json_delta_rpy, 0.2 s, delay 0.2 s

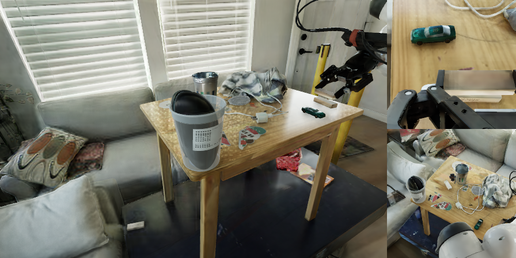R 396 -154 41, 34 74 -58, 92 -40 3, 74. Camera 163 590 284, 70 -53 -48, -63 -78 -7

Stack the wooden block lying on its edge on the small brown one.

{"arm": {"position": {"x": -0.5, "y": -0.4, "z": -0.7}, "rotation": {"roll": 0.1, "pitch": 0.1, "yaw": 0.0}, "grip": 0.67}}
